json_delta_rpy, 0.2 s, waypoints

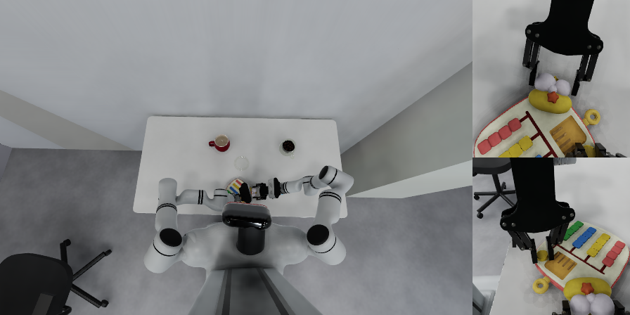R 235 -86 26, 3 70 -71, 100 -4 0, 52. L 179 -2 34, 4 -25 -97, -98 -18 0, 16. Camera 46 22 1264, 30 -1 -95, -3 -100 0

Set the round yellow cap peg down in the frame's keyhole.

{"right": {"rotation": {"roll": -0.1, "pitch": 0.0, "yaw": 0.0}, "grip": 0.77}, "left": {"position": {"x": -1.4, "y": -0.1, "z": 1.0}, "grip": 0.51}}
